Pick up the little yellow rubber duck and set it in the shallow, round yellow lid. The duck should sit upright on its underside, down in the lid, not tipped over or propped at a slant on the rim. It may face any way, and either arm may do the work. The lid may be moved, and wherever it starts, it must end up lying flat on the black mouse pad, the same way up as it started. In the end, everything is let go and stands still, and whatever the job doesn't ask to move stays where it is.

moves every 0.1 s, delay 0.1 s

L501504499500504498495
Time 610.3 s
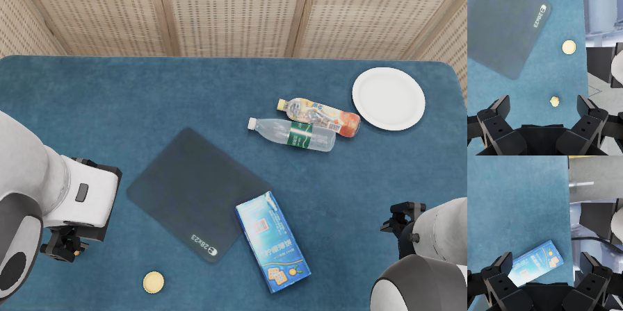C569 R565646261498600497488497401085e551558146 L444644278498600499485499401085e426559161

L503509497501508496495
L505518494500516495500
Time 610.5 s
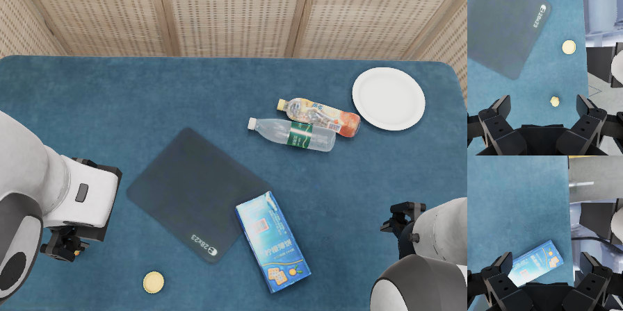C569 R565646261498600497488497401085e551558146 L444644278498600499483499401082e426559161

L508527491500522493500
L512537486499526493500
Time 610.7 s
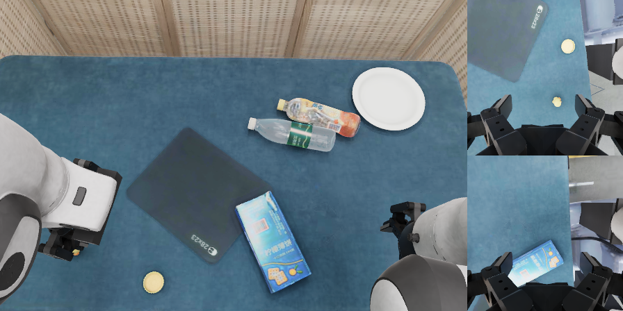C569 R565646261498600497488497401085e551558146 L444647277500600499473499404080e424559162

L515545482499527493500
L517549480498527493500
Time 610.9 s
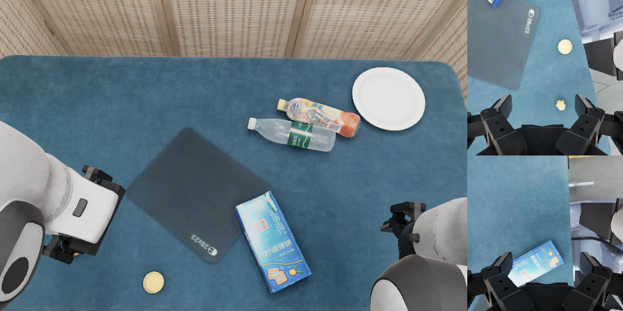C569 R565646261498600497488497401085e551558146 L445652275502600498461499408080e422559162

L517550478498527493500
L514539483498520494500
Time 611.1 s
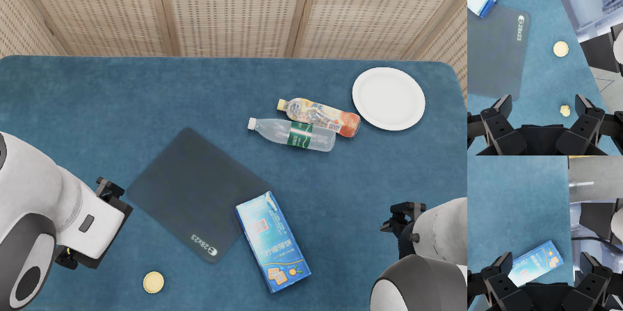C569 R565646261498600497488497401085e551558146 L447659272504600496449499414080e420559163

L513539482498520495500
L513539482498521495500
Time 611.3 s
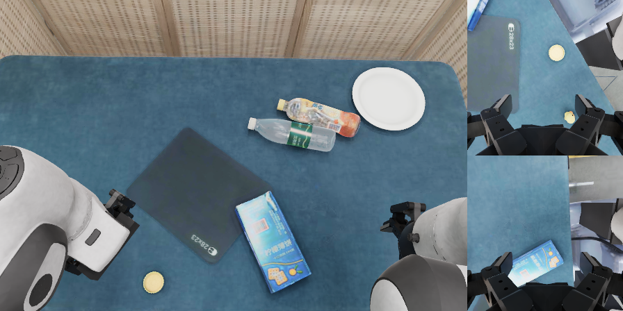C569 R565646261498600497488497401085e551558146 L448664270505600494441498419080e419558165

L512533484499518495500
L512537482498519495500
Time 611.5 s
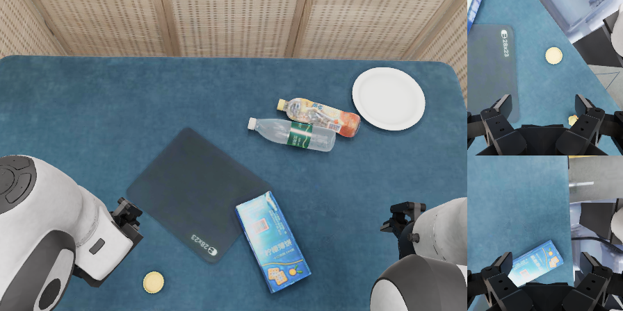C569 R565646261498600497488497401085e551558146 L450669268506599492433498426080e418558167

L512539480498521495500
L511533483498518496500
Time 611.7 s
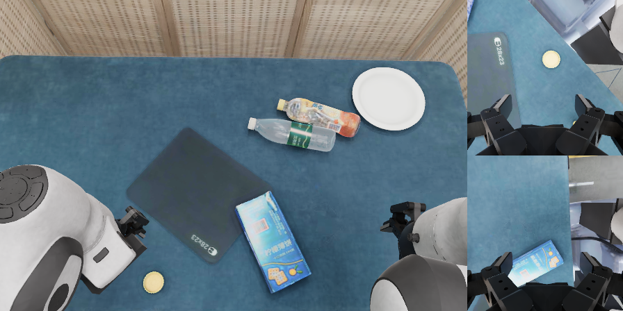C569 R565646261498600497488497401085e551558146 L451672266507599491428499431080e417557168

L511537480497519496500
L511540479497521496500
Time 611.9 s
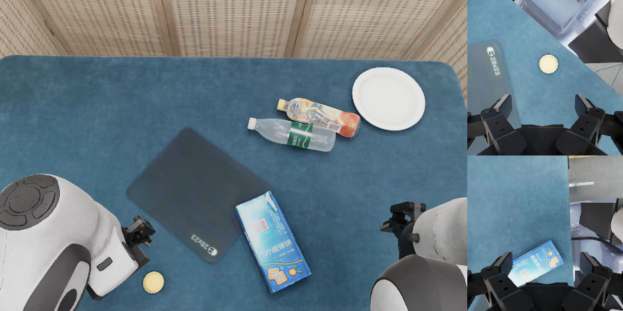C569 R565646261498600497488497401085e551558146 L452677263507599489422499438080e417556171

L509534482497518496500
L508538481497519497500
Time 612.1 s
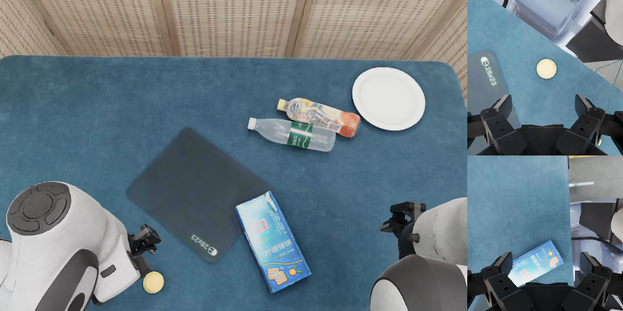C569 R565646261498600497488497401085e551558146 L453683260507599486415499448080e417555175

L508540481496521497500
L507534484497517497500
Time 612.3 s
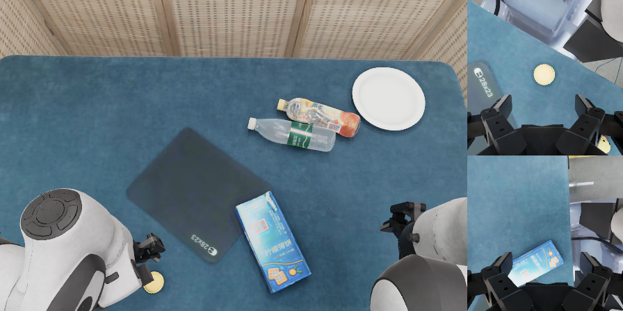C569 R565646261498600497488497401085e551558146 L454687258507599485411499454080e417554179

L506536484496519497500
L505535486496520497500
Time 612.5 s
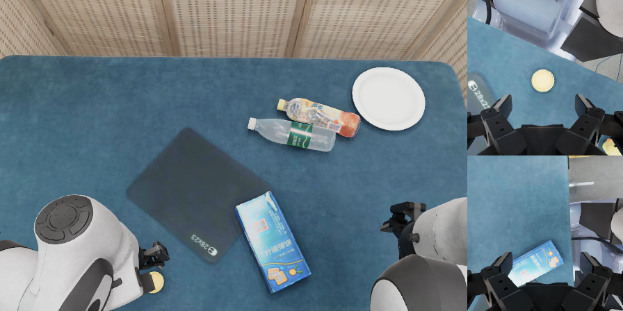C569 R565646261498600497488497401085e551558146 L455693256506598482407499464080e419552185

L505530489497517498500
L503529491496517498500
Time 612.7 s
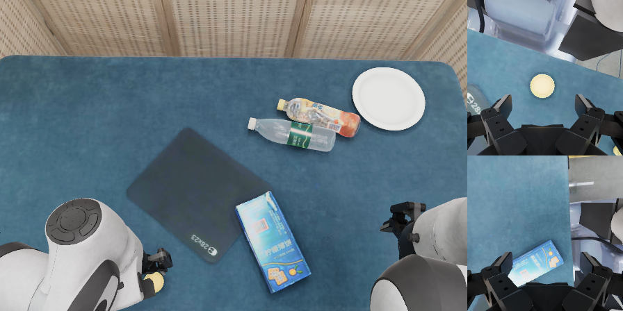C569 R565646261498600497488497401085e551558146 L455697254505598480404500474080e421552191

L503526493496517499500
L502524495496517499500
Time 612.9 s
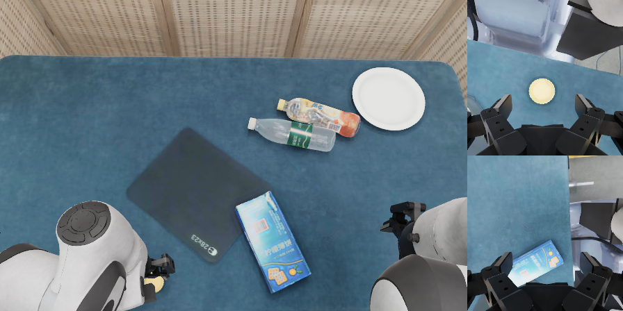C569 R565646261498600497488497401085e551558146 L456700253504598478402499480080e422551195

L502518498497513499500
L501516500498510499500
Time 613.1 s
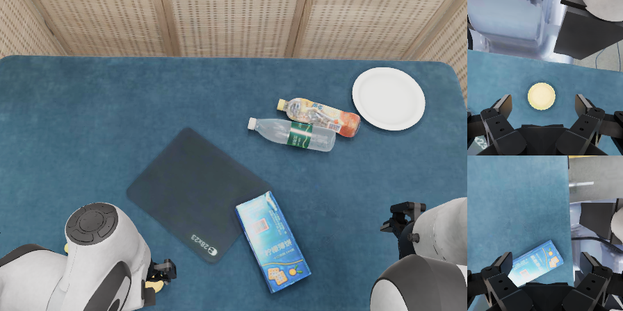C569 R565646261498600497488497401085e551558146 L456703252502597476401499488080e425551199

L501514502499508499500
L501513502499508499500
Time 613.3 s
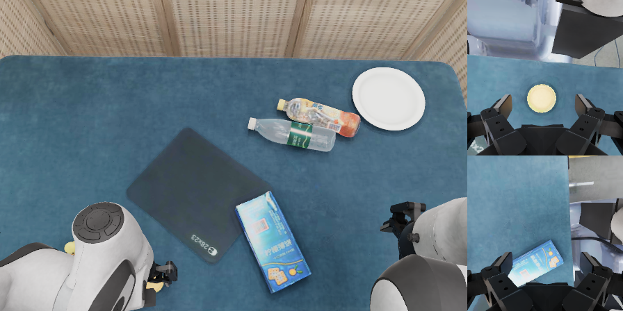C569 R565646261498600497488497401085e551558146 L456704252501597475400499492080e427551202

L501513501499507499500
L501513501499505499500
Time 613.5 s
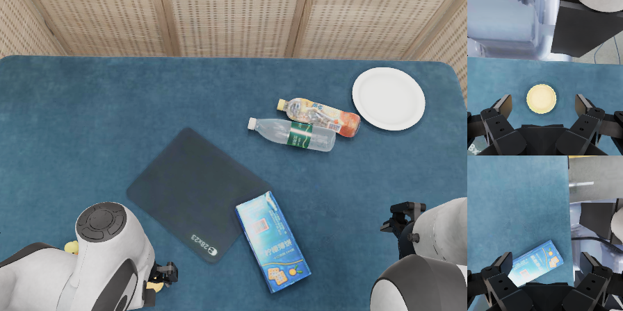C569 R565646261498600497488497401085e551558146 L456706252501597475400500496080e428551205

L501513501499503500500
L500511501
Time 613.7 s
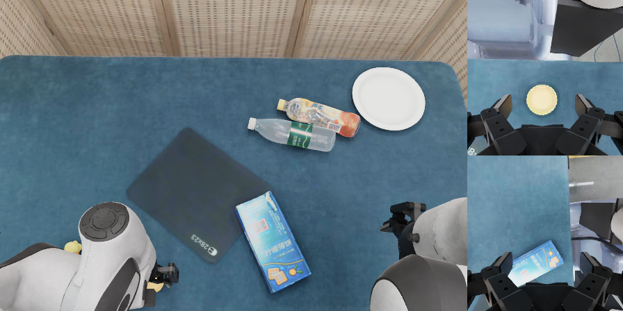C569 R565646261498600497488497401085e551558146 L456707252500597474400500498080e430551207

L500508501
L501505501
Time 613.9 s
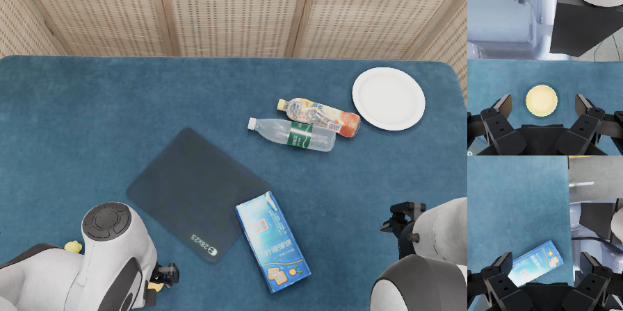C569 R565646261498600497488497401085e551558146 L456709251500596474400499499080e432551209

L501503501
L501502501
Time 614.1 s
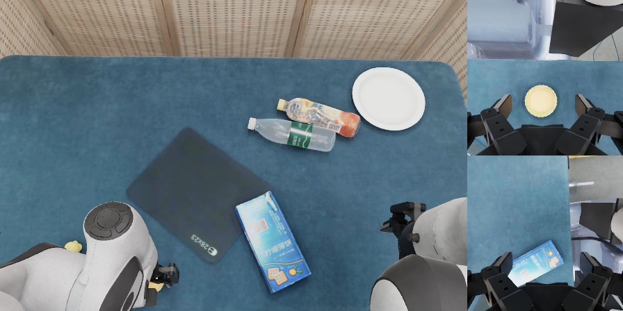C569 R565646261498600497488497401085e551558146 L456709252499596474400499499080e432551209

L501502501
L501502501
L501502501
L501502501
L501502500
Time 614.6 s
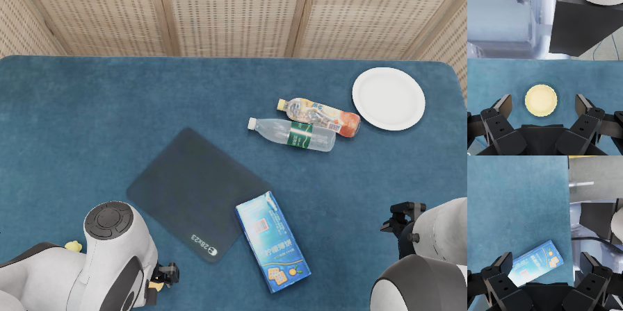C569 R565646261498600497488497401085e551558146 L456709252499596474400499499080e432551210

L501502500
L501502500
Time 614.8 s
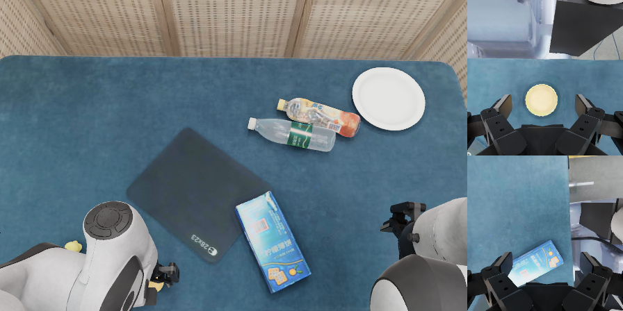C569 R565646261498600497488497401085e551558146 L456709252500596474400500499080e432551210

hold
hold
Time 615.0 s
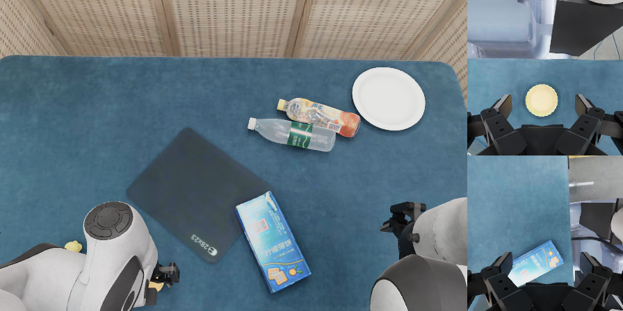C569 R565646261498600497488497401085e551558146 L456709252500596474400500499080e433551210

hold
hold
L501506502
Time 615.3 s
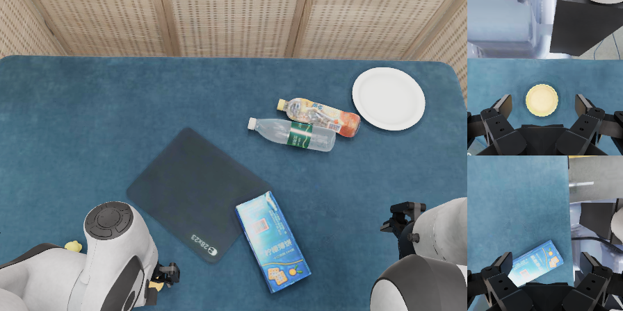C569 R565646261498600497488497401085e551558146 L456709252500596474400500499080e433551210

L502511504
L501515504
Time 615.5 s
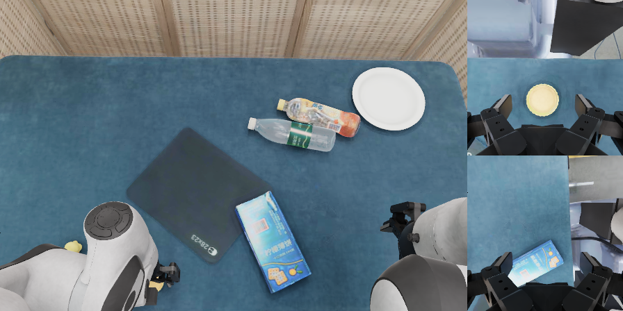C569 R565646261498600497488497401085e551558146 L457710252501597474400501499080e434552211

L500517503
L499513502
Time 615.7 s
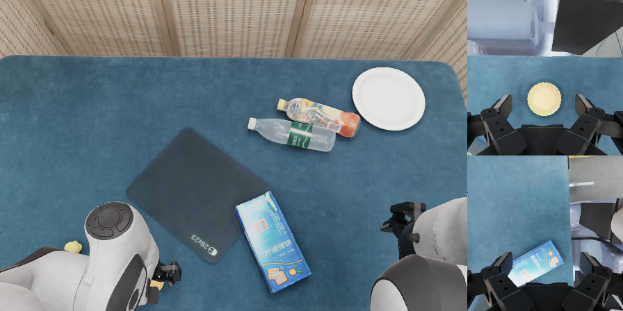C569 R565646261498600497488497401085e551558146 L457712253501597474400501499080e436552214

L499509501
L500504501
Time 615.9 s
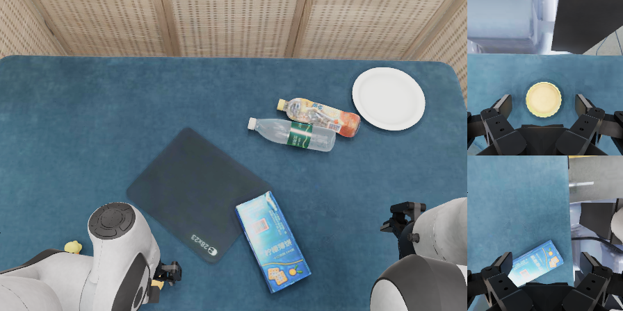C569 R565646261498600497488497401085e551558146 L457714253500597474400500499080e438553216

hold
hold
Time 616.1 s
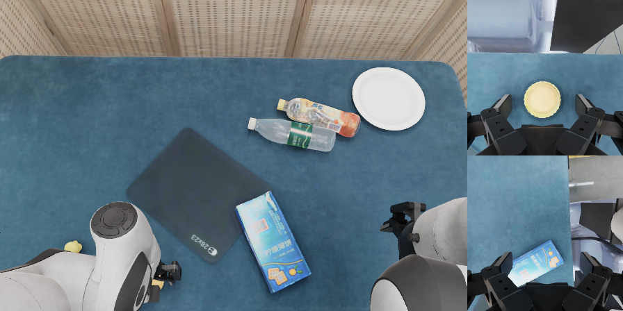C569 R565646261498600497488497401085e551558146 L456715253500596474400500499080e439553217

hold
L501499500500500499460
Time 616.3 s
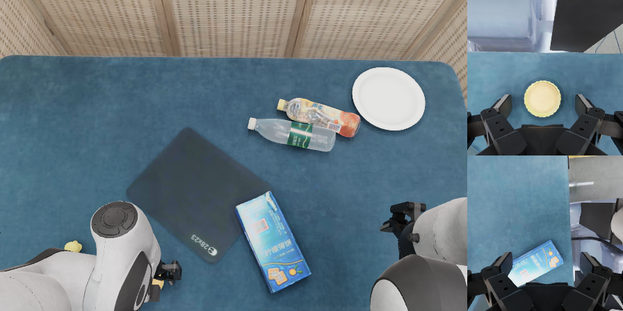C569 R565646261498600497488497401085e551558146 L456715253500596474400500499080e440553217

L501499499500500499460
L501499499500500500460
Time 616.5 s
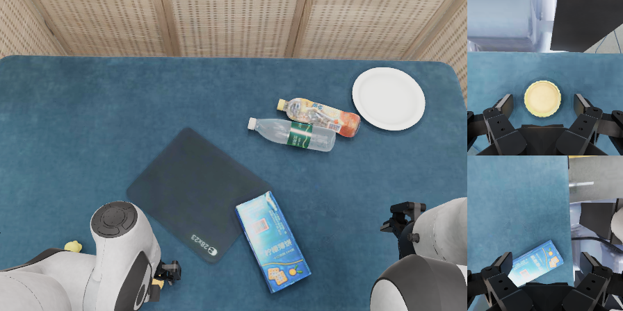C569 R565646261498600497488497401085e551558146 L456714253500596474400500499072e440553217

L501499499500500500460
L501499499500500500460
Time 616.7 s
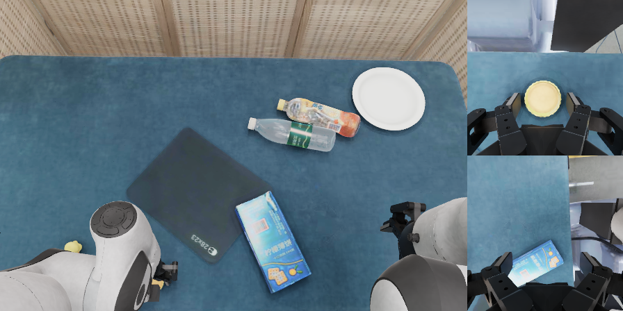C569 R565646261498600497488497401085e551558146 L456714253500596474400500499054e440553217

L501500499500500500460
L501500499500500500460
